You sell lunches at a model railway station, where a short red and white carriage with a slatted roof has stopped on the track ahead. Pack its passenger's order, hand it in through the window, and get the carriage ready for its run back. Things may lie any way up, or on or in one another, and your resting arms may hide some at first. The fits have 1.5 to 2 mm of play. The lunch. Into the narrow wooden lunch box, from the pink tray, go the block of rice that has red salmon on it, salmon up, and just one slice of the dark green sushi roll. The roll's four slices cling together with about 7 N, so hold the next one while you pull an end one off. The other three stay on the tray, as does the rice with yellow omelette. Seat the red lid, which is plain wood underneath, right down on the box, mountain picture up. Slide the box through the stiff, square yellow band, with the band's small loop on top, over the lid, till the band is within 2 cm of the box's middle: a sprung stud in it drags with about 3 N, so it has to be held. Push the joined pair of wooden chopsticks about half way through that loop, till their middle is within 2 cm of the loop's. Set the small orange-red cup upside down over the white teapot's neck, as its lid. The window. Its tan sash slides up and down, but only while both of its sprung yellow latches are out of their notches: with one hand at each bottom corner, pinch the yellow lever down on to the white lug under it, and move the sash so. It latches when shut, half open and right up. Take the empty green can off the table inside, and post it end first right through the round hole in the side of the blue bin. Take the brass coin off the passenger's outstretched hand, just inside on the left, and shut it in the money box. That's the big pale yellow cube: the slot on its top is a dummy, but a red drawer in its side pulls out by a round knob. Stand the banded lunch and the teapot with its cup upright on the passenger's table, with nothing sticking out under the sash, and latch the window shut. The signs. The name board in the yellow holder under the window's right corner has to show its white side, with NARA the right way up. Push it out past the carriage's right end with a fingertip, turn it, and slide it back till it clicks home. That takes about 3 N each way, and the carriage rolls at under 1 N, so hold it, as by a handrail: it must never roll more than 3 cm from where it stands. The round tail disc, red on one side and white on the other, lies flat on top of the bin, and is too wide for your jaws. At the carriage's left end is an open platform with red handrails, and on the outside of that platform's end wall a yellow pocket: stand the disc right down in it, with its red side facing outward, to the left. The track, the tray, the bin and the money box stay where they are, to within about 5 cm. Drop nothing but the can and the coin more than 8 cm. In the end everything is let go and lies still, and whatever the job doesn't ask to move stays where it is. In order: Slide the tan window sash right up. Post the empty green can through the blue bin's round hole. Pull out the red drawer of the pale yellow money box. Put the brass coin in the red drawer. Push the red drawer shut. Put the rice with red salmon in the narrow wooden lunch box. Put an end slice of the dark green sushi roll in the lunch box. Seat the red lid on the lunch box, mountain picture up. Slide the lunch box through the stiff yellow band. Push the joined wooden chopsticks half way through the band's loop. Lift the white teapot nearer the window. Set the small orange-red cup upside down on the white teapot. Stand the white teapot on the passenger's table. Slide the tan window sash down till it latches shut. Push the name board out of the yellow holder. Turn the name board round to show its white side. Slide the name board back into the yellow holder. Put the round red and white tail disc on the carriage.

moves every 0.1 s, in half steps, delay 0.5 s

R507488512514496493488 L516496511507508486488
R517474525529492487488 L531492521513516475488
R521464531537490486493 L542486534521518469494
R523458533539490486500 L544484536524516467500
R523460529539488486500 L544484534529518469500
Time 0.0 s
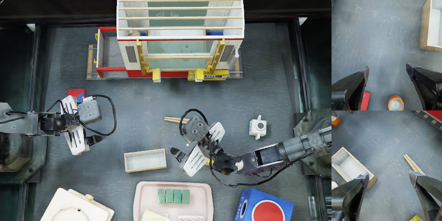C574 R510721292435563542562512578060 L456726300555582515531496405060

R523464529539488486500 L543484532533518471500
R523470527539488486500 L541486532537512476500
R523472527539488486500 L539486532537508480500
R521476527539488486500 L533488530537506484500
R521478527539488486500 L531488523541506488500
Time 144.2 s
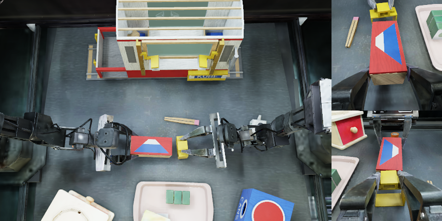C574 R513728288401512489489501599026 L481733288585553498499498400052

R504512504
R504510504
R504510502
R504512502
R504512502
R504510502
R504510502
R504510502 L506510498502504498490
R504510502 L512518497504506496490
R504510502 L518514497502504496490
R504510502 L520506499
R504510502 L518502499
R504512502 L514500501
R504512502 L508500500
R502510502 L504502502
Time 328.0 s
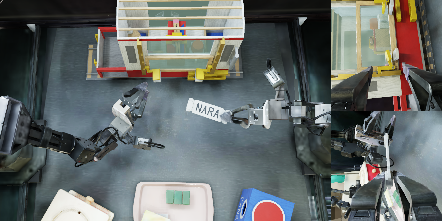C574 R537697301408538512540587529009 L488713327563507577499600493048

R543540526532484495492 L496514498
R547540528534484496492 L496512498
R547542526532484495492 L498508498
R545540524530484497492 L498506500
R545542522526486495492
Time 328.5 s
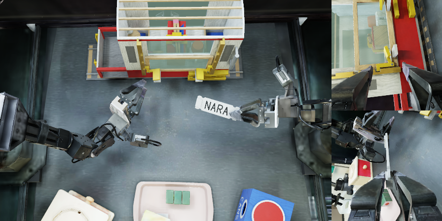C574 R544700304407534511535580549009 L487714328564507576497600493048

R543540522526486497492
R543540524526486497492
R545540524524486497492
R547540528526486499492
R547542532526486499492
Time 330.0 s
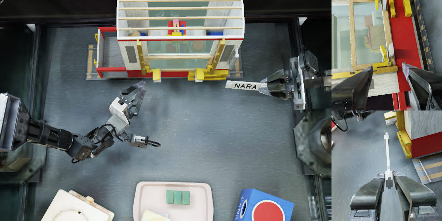C574 R569720330405530501507520598009 L487715328564508576495600493048

R511512517506498500492
R510510510504500500492
R508508508502500500492
R508508508502500500492
R508506508504498500492
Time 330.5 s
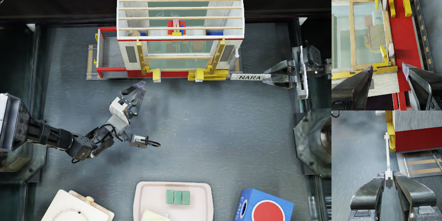C574 R574725339404529499501507600009 L487715328564508576495600493048

R506504508
R504502502
R502502496
R502500496
hold
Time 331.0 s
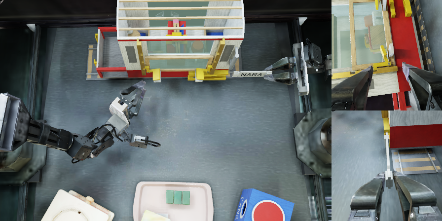C574 R576728342405530498499503600009 L487715328564508576495600493048

R500500494
R500500494
R498498494
R500500494
R500500494
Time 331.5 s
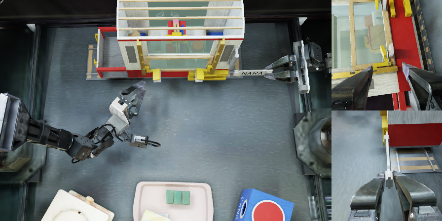C574 R576728343405530498498501600009 L487715328564508576495600493048

R498500496
R498500496
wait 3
R494502496 L502504502
R490504496 L506508504500500498500
R486504495 L513508515
R484506493 L523504523500500494500
R484508493 L528498535
R486508493 L528496537
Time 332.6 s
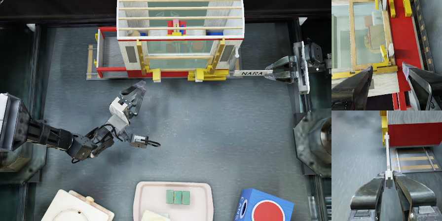C574 R576728343404529499499502600009 L487716328564508576495600493048

R488508493 L527496531
R492508494 L519496523
R494506494 L519494519
R496504496 L519492519
R496504494 L517494521
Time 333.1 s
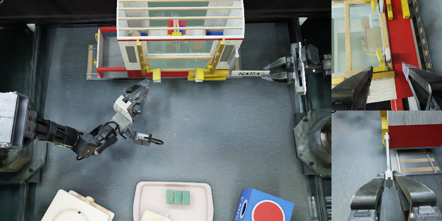C574 R574729343404529499500501600009 L490718331565508576495600494048

R498504496 L515494521
R498504494 L517494521
R498504496 L515492519
R498502496 L511492515
L508492510
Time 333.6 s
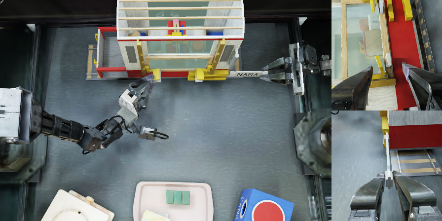C574 R573729343404529500500501600009 L493718334565508576496600493048

L508492508
L506492508
L506494508
L504494508
L502496506
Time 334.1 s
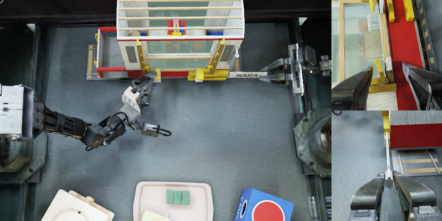C574 R573730342404530499499501600009 L494718337565508576496600493048

L502498502
hold
hold
hold
hold
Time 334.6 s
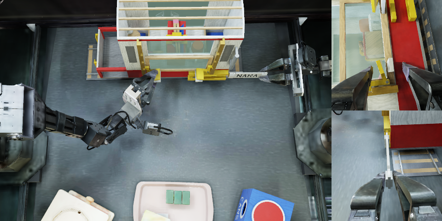C574 R573730342404530499499501600009 L495718338564507576497600493048

L500500498500500500460
L498500500500500502460
L500500500502500500466
L500502500500500500485
L498500500500500500485
L500498500500500500485
R498500508502498502492
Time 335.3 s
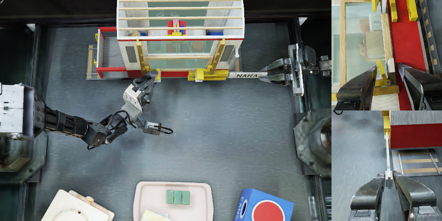C574 R573730342404530499499501600009 L495718338564507576497600493025

R495500512502496504492
R491500514
R491500514
R490498510
R488498507
R488498509
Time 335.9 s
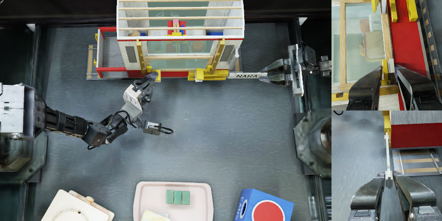C574 R573730342404529498499502600009 L495718338564507576497600494016

R488498509
R490498508
R490498510
R492498510
R494498510
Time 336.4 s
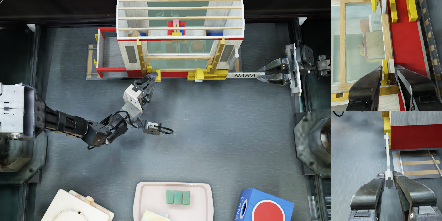C574 R571730342404528497498502600009 L495718338564507576497600494016

R496500504
R498500498500500500492
hold
hold
hold
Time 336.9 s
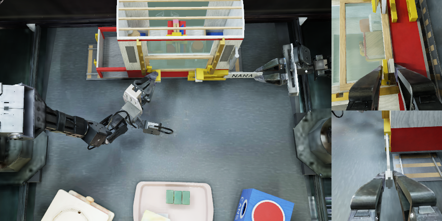C574 R569730342404528497498502600009 L495718338564507576497600493016

hold
R484500499
R468498501
R460498502
R460498504
R458500502
R458498502
R458500502
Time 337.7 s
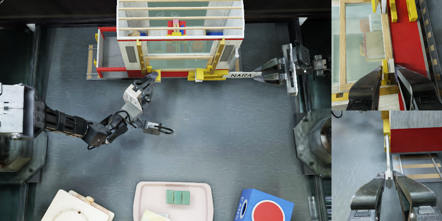C574 R568730342404528497498502600009 L495718338564507576497600493016

R464500502
R470500503
R474500503
R476500503
R476500503
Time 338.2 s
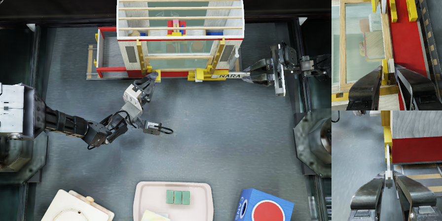C574 R559730342404528498499503600009 L495718338564507576497600493016

R476500501
R478500503
R486500501
R492500500
R494500500
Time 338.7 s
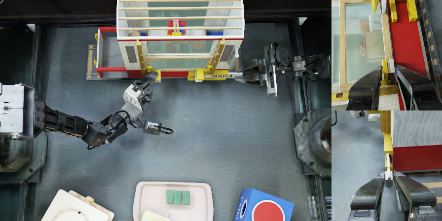C574 R554730342404528499499503600009 L495718338564507576497600493016

R494500502
R494500500
R494498500
R496500502
hold
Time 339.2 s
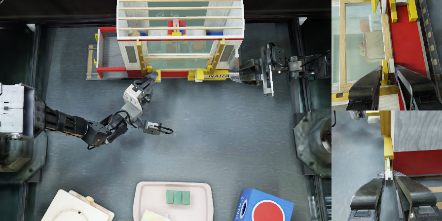C574 R551730342404528498499503600009 L495718338564507576497600493016

hold
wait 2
R500500500500500500524
R500498502500500500524
R500498502500500500517
R502498504
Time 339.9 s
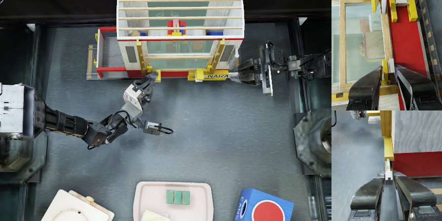C574 R551730342404528497498502600009 L495718338564507576497600493016

R502498506
R502498506
R502498506
R518496501
R534494500502502502500
R542494500
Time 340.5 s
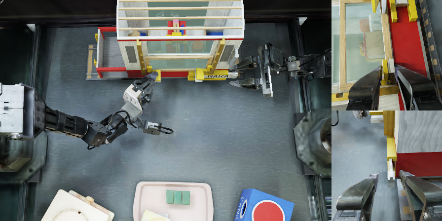C574 R551730341404528496496502600031 L495718338564507576497600493016

R528494497
R524496493
R523498489
R524498491
R522498493
R522498493
R518498493
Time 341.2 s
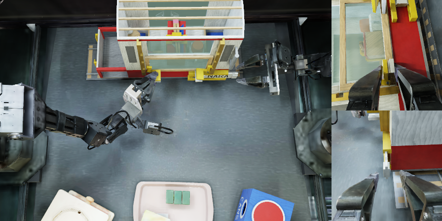C574 R556730342404528497498501600031 L495718338564507576497600493016

R508500494
R500502496
R498502496
R500504494
R500504494
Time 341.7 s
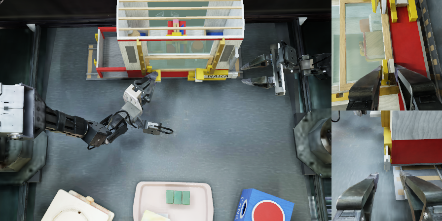C574 R560730342404528497497501600031 L495718338564507576497600493016

R500502492
R500502492
R500502494
R500502494
R500502494
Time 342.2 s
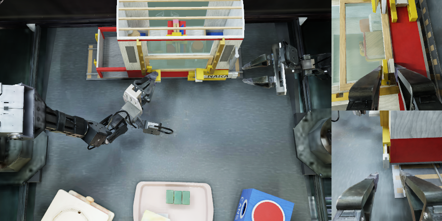C574 R561730343404528498498501600031 L495718338564507576497600493016

hold
hold
hold
hold
hold
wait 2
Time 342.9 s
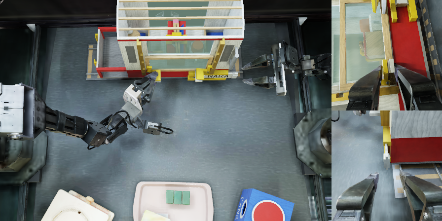C574 R561730342404527498498501600031 L495718338564507576497600493016

hold
R500500500500500498469
R500500500500500498469
R500500502500500500483
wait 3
R484496493
R471494487498500500500
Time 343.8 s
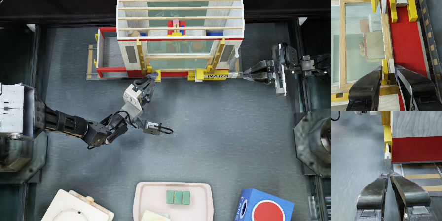C574 R560730342404528497498501600000 L495718338564507576497600493016

R462496490
R464498502
R468500509
R467500511
R468502509
R466502508
R472500509
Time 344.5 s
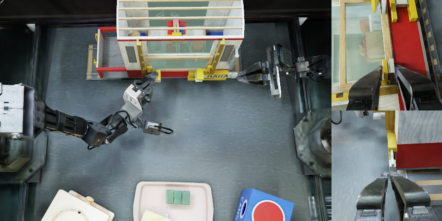C574 R556730340404528496497503600000 L495718338564507576497600493016

R478500507
R486500509
R488500507
R500500504
R510498502
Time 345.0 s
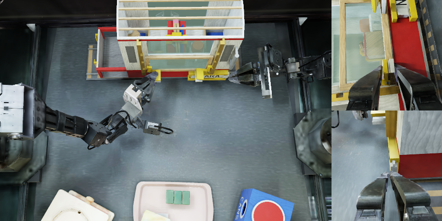C574 R549730340404528496497503600000 L495718338564507576497600493016

R510498502
R516496507
R520496509
R522496509
R522496507
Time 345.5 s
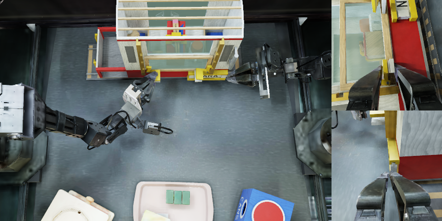C574 R549730340404528497498504600000 L495718338564507577497600494016

R520496507
R520496507
R518496507
R512496505
R506494506
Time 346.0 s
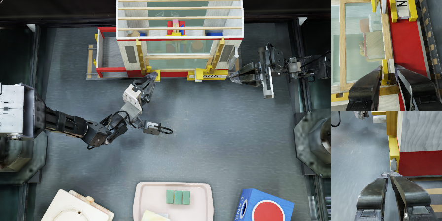C574 R551730340404528496497504600000 L495718338564507576497600494016

R504496504
R502498504
R504500504
R502498504
hold
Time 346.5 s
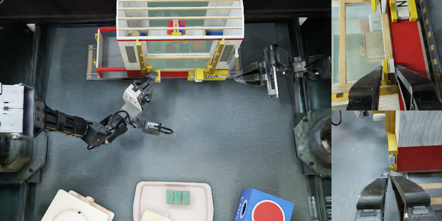C574 R554730340404528496497504600000 L495718338564507576497600494016

hold
hold
hold
hold
hold
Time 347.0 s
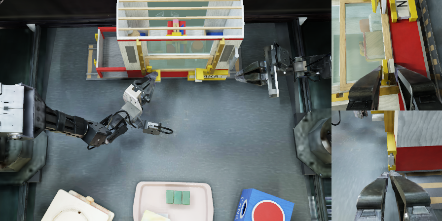C574 R555730340404528497497503600000 L495718338564507576497600493016

hold
R500500500502500500540 L498500500500500500533
R500500500502498500540 L498500502500500500533
R500500500500500500537 L500502498500500500526
R500500498500500500518 L500502498500500500507
R500500502500500500506
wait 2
L500504500
R514496501506500498500 L485496475498500502500
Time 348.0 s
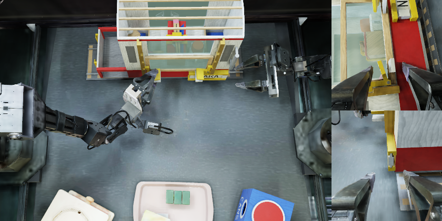C574 R555730341404528497497502600044 L495717338564507576497600494048

R530490499514502497500 L470492449498500506500
R536490500516504495500 L465488434498502506500
R526488499520504493500 L485476429493502512500
R514486497526504491500 L503466434487502519500
R506486496526504491500 L511468442485502519500
R504486494529504489500 L525466441479506519500
R500484490531502487500 L535466440475510521500
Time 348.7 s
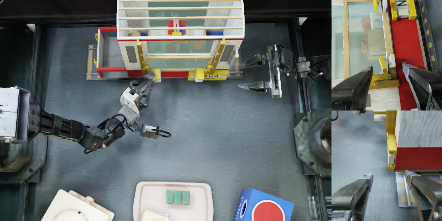C574 R557728340404529498497497600047 L493716333564508577496600493048

R500488490524502491500 L530470451477510515500
R501486488528502491500 L537472446475516515500
R501484488535502490500 L539474442473520519500
R501480486539502488500 L545472432469528517500
R501480482539500488500 L547474430469532515500
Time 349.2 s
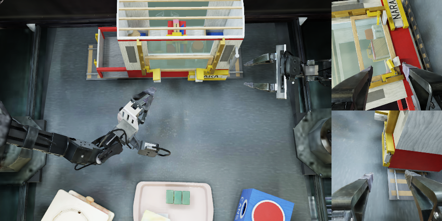C574 R561724341406534509500476597047 L494710320563525574480597484048

R503480482539500488500 L547482430471536513500
R503480482541500488500 L545486436474538509500
R503480480539500488500 L545492438476538507500
R503480478539498488500 L545488440478540503500
R503480478539496490500 L547488436480542497500
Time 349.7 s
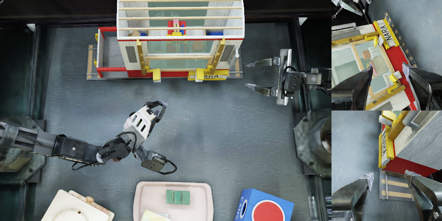C574 R561719338409537520498450586047 L502704309566547558463588471048

R501480474538496492500 L549486434480542491500
R503480470536496492500 L549488434485542487500
R502478466536492492500 L551492432487542483500
R504482458534488492500 L553496430489540479500
R504484450532486491500 L553496428491540478500
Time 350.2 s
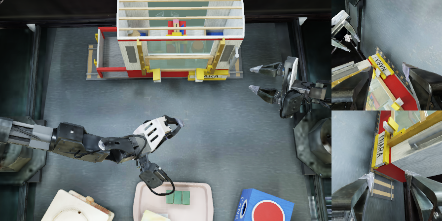C574 R562713333412536531491424564047 L510704294574561528446579471048

R505490440530480491500 L553500428493540476500
R503492432526474491500 L553504428493538474500
R504498458514484493500 L540502454491522482500
R502496458512482493500 L538508456493518480500
R502496460512482493500 L540508454497518476500
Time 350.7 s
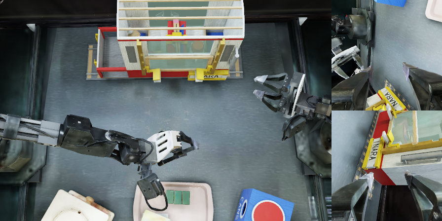C574 R563706325412530536482407534047 L520702280584555497446582481048

R500496452512478493500 L538514450495518478500
R500496462508482494500 L534510454495514478500
R501498472506486494500 L528508457497510480500
R501500478504488492500 L522506467499506484500
R499502482502490492500 L519504471499506486500
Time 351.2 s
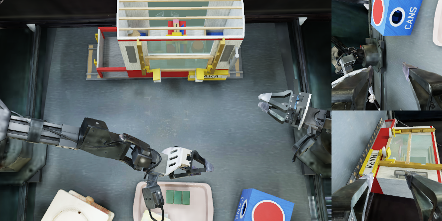C574 R564704313408527527475404512047 L529705268588542477455589492048

R497498484500492494500 L517500477499504488500
R497492488500494496500 L515500479499504488500
R497490488500494498500 L513498479499504488500
R495488488500494498500 L513496481499504488500
R495488488502494498500 L511500480498504490500
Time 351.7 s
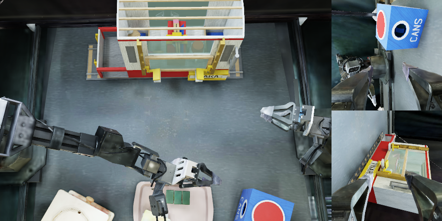C574 R564703306406528518472404501047 L534709261590532470465594496048

R494486492 L511496484498502492500
R494486494 L507496488498502494500
R494486498 L506488490498502494500
R494486500 L504488492498502494500
R494488498 L504490490
